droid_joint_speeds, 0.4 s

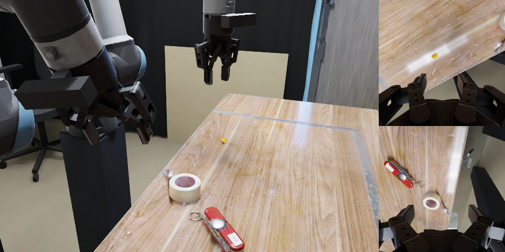R joints -200 -117 135 -106 -67 64, 333 -129 193, 11 37 -92, -99 -7 -14, 85. L joints -197 -105 125 -111 -90 13, 385 272 194, 1 -1 -100, -50 -86 0, 50. Camera 597 -542 425, -30 86 -40, 94 33 0

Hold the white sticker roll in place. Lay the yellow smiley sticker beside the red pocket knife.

[0.19, 0.21, 0.52, -1.13, 0.35, 1.14, 0.00, 0.07, 0.29, 0.15, -0.44, 0.00, -0.10, 0.41]
